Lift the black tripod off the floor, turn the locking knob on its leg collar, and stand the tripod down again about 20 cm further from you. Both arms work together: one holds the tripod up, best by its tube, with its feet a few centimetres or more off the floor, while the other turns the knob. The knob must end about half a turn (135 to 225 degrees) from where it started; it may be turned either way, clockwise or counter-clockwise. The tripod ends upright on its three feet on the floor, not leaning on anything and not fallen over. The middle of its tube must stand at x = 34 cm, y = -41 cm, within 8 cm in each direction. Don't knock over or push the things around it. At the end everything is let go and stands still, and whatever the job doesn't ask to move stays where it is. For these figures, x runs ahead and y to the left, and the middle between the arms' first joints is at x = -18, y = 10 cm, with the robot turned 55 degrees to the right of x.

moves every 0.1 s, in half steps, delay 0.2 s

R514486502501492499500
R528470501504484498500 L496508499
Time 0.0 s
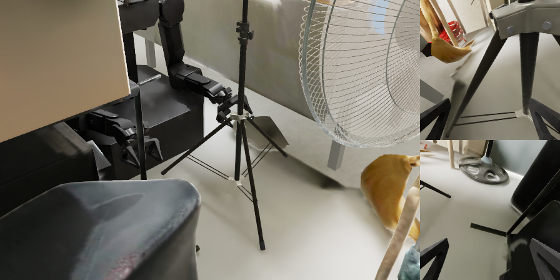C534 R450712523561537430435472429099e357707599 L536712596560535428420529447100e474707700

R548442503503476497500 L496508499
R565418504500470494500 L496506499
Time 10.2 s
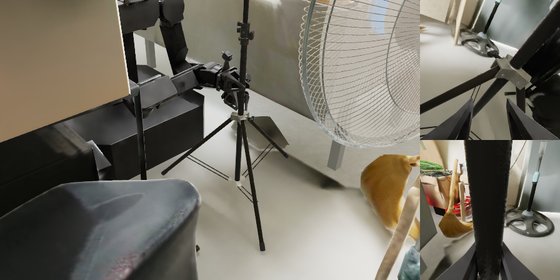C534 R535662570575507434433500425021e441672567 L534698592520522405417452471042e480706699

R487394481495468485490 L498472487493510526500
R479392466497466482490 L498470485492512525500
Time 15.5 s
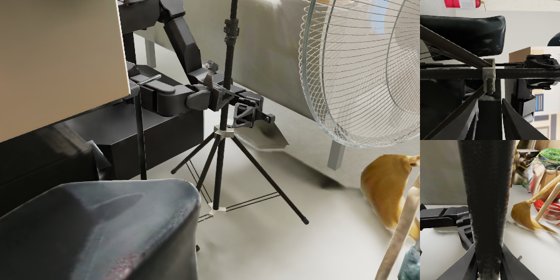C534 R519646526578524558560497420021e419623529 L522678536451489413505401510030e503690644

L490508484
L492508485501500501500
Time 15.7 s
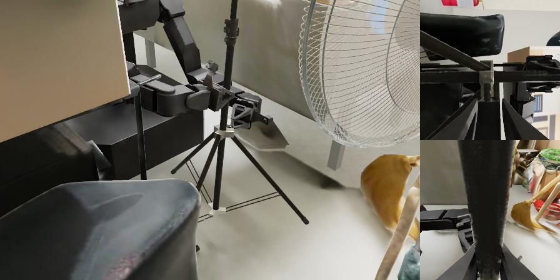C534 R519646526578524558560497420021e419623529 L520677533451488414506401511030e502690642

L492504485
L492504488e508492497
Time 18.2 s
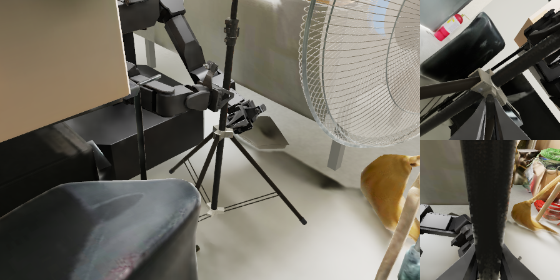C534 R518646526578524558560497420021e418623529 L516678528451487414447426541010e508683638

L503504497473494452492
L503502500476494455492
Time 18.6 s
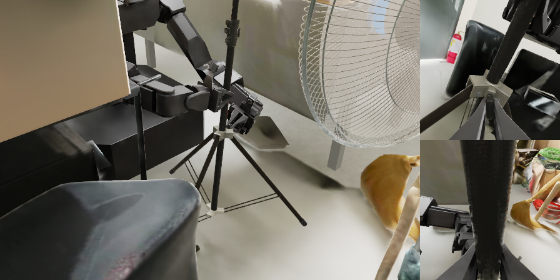C534 R518646525578525557560497420021e418623529 L516678527451486414421465550010e515675636

R499496501 L499498501463492433492
R499496501 L499496501457490422492
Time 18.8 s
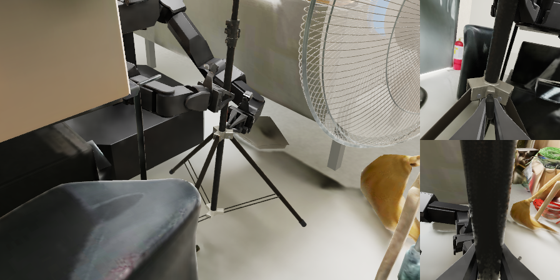C534 R518646525578525557559497420021e418624529 L516678527451486414415486551010e518673637

R499496501 L497494503452490415492
R500496503 L498496506448490408492
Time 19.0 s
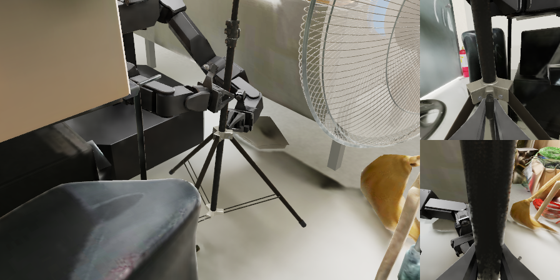C534 R518646525578525557559497419021e418624529 L516678527451486414413516547010e520672639

R499498504 L496498507449488412492
R500500506 L496500507452490418492
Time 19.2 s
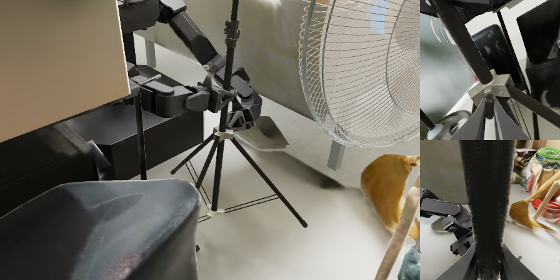C534 R518646525579524556559497419021e418624529 L516678526450487414423552537010e522671641

R499500504 L498500506460492433492
L499502504470494447492e493512505
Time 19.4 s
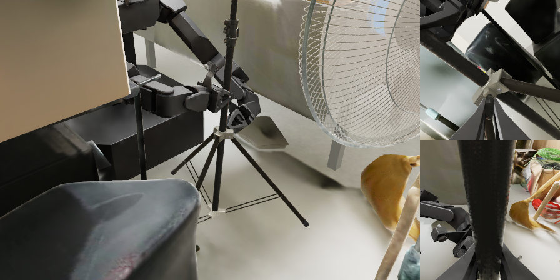C534 R518646525579524556559497419021e418623529 L516678526451487414444580521010e523671643

L499502504478494462492e492512503
L499502504484496478492
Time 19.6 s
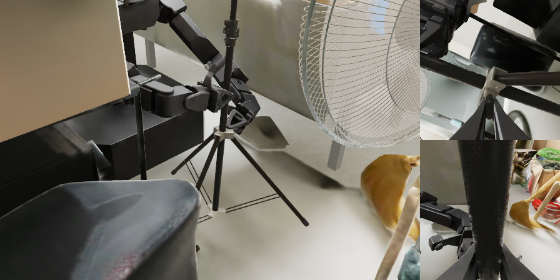C534 R518646525579524557559497419021e418623529 L516678527450488414465593507010e523671643

L499506504492498488540
L499502501497500497540
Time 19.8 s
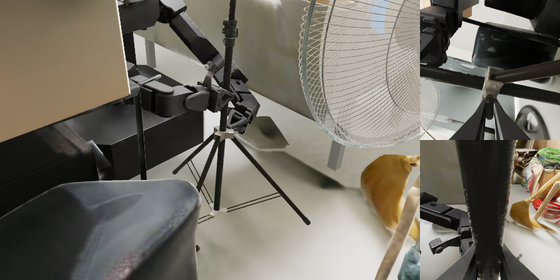C534 R518646525579525557559497419021e418623529 L516678527450488414477597500010e523672644

L497500500497502500530
L499502501499502499509
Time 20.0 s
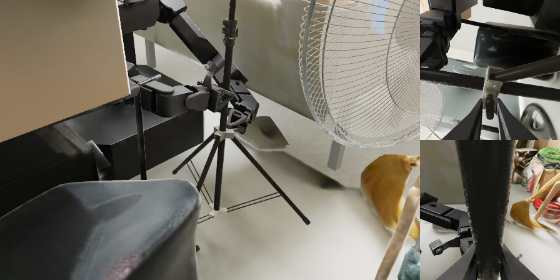C534 R518646525578525557559497420021e418623529 L516677527451488414480598498029e523672644

hold
L501506501
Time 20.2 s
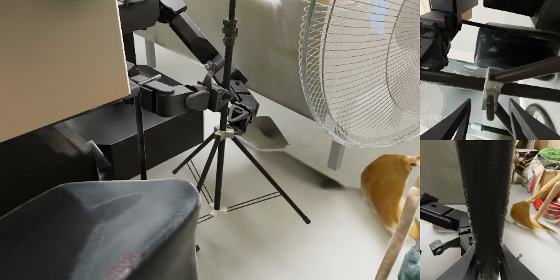C534 R518646525578525557560497420021e418623529 L516677527450487414480598497048e523672644

hold
hold
hold
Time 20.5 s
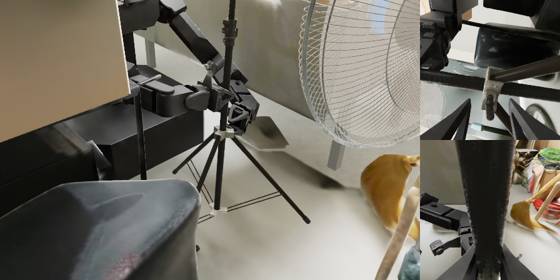C534 R518646526578524557560497420021e418623529 L516677527450487414480598497048e523672644

hold
hold
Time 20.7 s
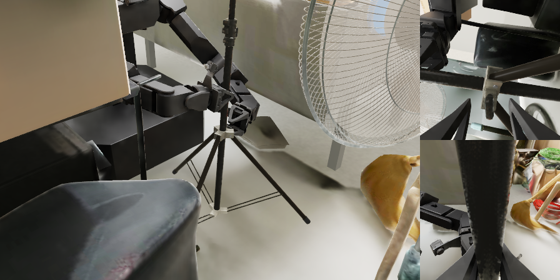C534 R518646526578524557560497420021e418624529 L516678527450488414480598497048e523672644

L500498506488500508500
L502498513475500516500
L506512529473498524500
L508520545472496526500
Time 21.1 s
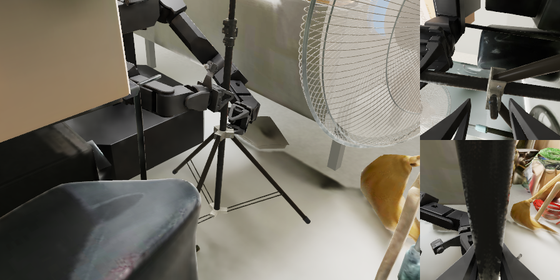C534 R518646526578524557560497420021e418624529 L516676528449481416480597490048e522673644

R501500499 L518516561473490524500
L520512565473486524500
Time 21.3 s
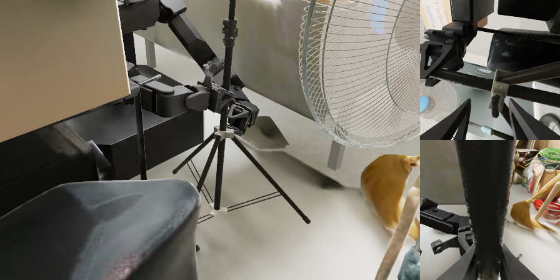C534 R518646526578524557560497420021e418624529 L517676532451468419472594480048e519677645

R501502496 L508504545482492514500
R509504492500504500490 L508496545485488511500
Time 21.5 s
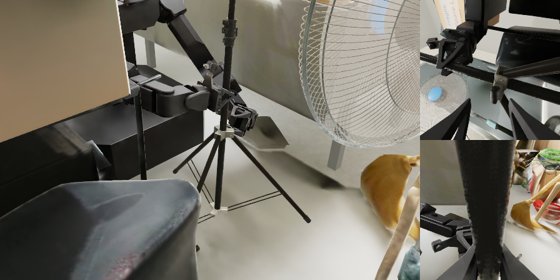C534 R518645526578524558560497420021e418624529 L519679538458457420466589470048e516682648

R519502490501506499490 L515480561478482513500
R517500493e519488509 L509488550484488512500
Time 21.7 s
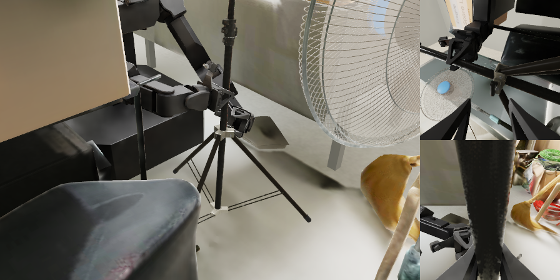C534 R518646526578524558560497420021e418624529 L520681542462451421463586464048e513687652

R535496499504516498490 L512504553491486510500
R551496500504528498490 L521488558485476511500
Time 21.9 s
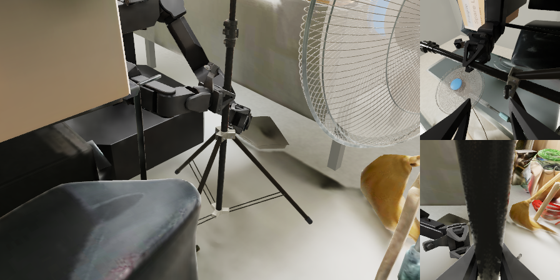C534 R520646525579523556559497419021e419624530 L520679547469444423462582456048e511690655

R555498525504522496490 L518482564488474508500
R558504540505518494490 L511494557493476507500
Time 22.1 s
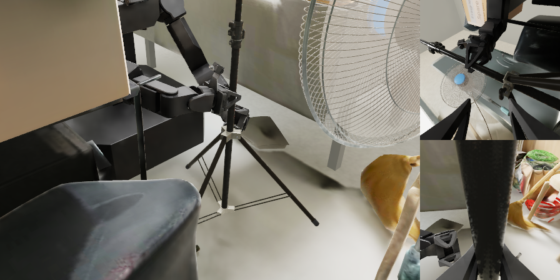C534 R525645523585521547549498413021e420624530 L521680551476441423463579451048e508693659

R547500534504512496490 L505488542495484503500
R554490542502510494490 L505484531495486503500
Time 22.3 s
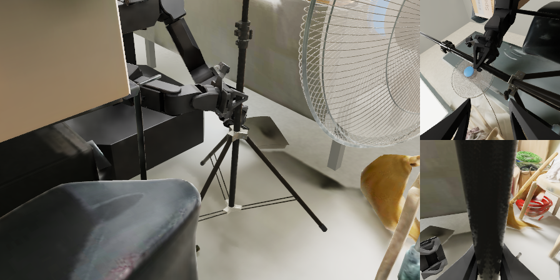C534 R531646522590520538539499408021e419627529 L523680557486438422465576446048e506696665

R571484541501518493490 L506484529496482502500
R565484544501514493490 L505490531497482503500
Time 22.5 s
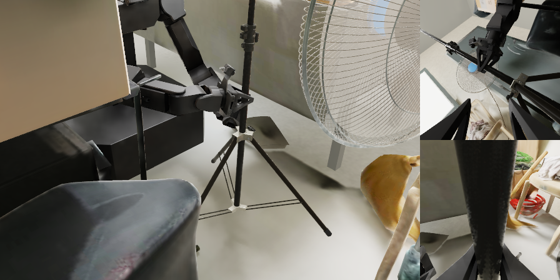C534 R535648523593519532532500405021e420629530 L524679560492437422467575443048e504697668

R566490553501512496490 L503494530500484503500
R572494548500518497490 L504490525499484501500
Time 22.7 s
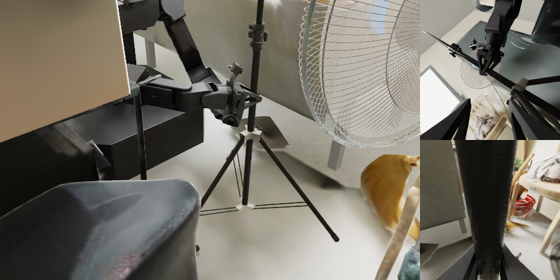C534 R542647524596517522523500403021e423631532 L524679562498437422470574440048e502699670

R562496542498514496490 L504486522496488502500
R559502545498514496490 L501490517497490503500
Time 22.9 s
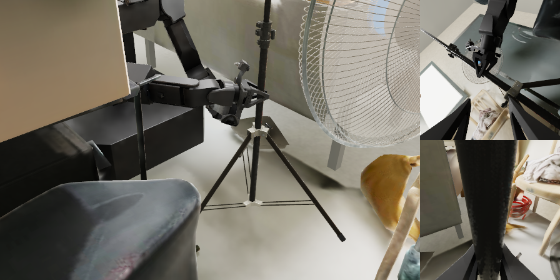C534 R549647526598516515515501401021e427632534 L524679564503438422473575439048e500700672

R566510537499524499490 L501492514499488501500
R549510532497514500490 L499492510496492502500
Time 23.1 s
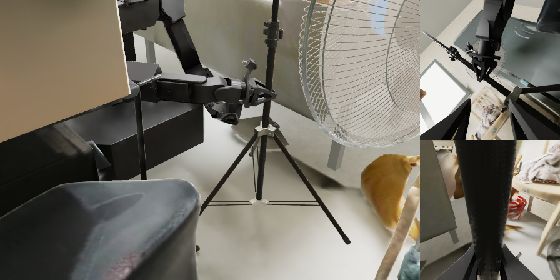C534 R554647529599515508508501400021e431633537 L525679565507438422475574438048e499700674

R539522532499512499490 L499492507
R536532513497524500490 L499492504
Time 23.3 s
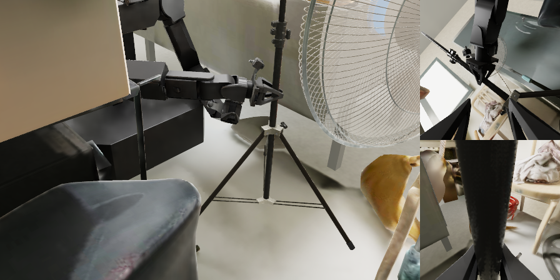C534 R560648531599515499499501400021e436634541 L526679566510438422477575437048e499701675

R523530510497514503490 L499494501
R512534513497504503490 L497494503
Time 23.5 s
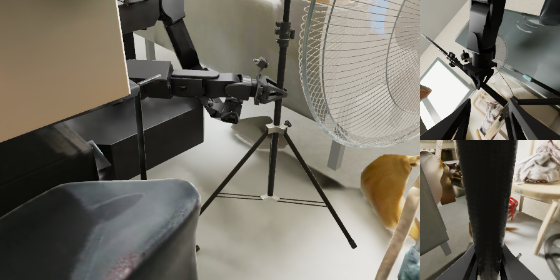C534 R564650533599514492492501400021e439635544 L526678567511437423478574437048e498701675

R508530509 L496494502
R506528508494502500490 L499496501
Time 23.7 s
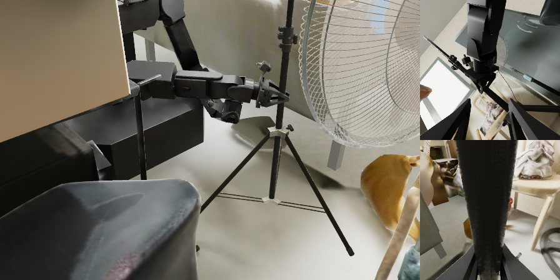C534 R565653533598515488487502401021e442637546 L526678567511437423478574436048e498701675

R505528510
R507526514
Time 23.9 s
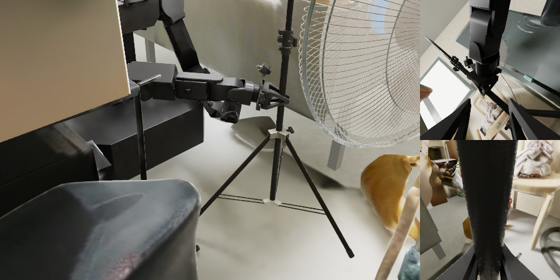C534 R566656533598515486486502401021e442638547 L525678567511437423478574436048e498701675

R507520514494498500490
R508516515494498500490
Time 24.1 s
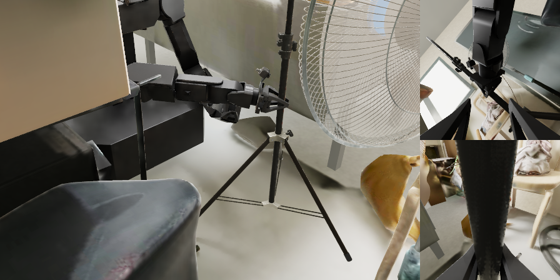C534 R565658532598515485484503401021e442639547 L526678567511437423478574436048e498701675

R508510515494496500490
R507512517494496500490
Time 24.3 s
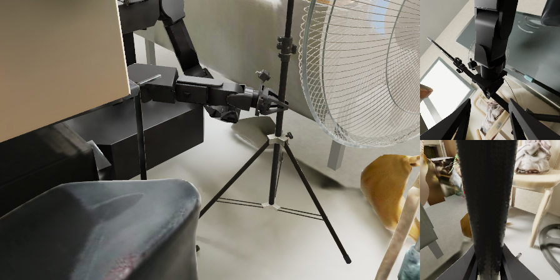C534 R565660532598515484484503401021e442640548 L526678567511437423478574436048e498701675

R507514514494498500490
R505518515496498502490
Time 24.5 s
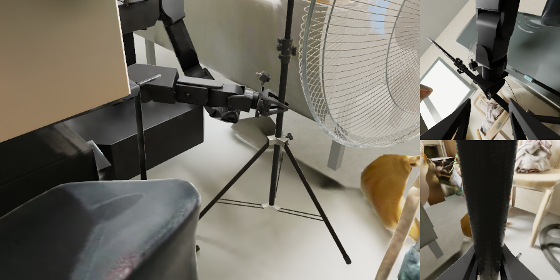C534 R565661532598515485484503401021e443641548 L526678567511437423478573436048e498701675

R505518515495498503490
R505514515495496503490
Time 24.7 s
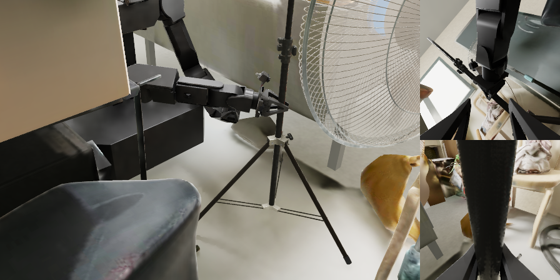C534 R566661532598514485484502401021e443641548 L526678567511437423478573436048e498701675

R504510514495496503490
R504508511
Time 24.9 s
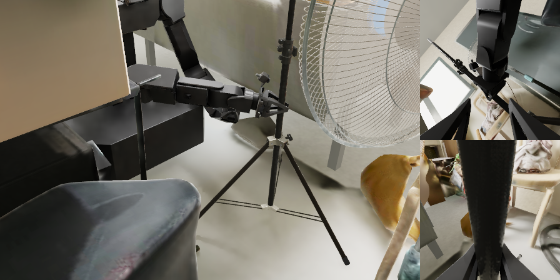C534 R566662532598514485484502401021e443641548 L526678567511437423478573436048e498701675

R504508511
R504508511
